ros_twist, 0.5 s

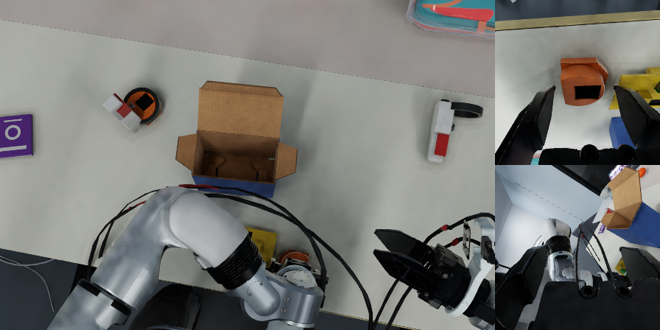R 230 -165 219, 22 97 5, 48 -6 -88, 74. L 185 -78 25, 28 3 -96, -4 100 2, 57. Camera 115 -26 899, 24 7 -97, 28 -96 0

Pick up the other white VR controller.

right_twist: {linear: {x: -0.001, y: 0.000, z: -0.001}, angular: {x: 0.00, y: 0.01, z: 0.00}}
right_gripper: {position: 0.074}
left_twist: {linear: {x: -0.002, y: 0.000, z: 0.006}, angular: {x: 0.00, y: 0.00, z: -0.01}}
left_gripper: {position: 0.059}
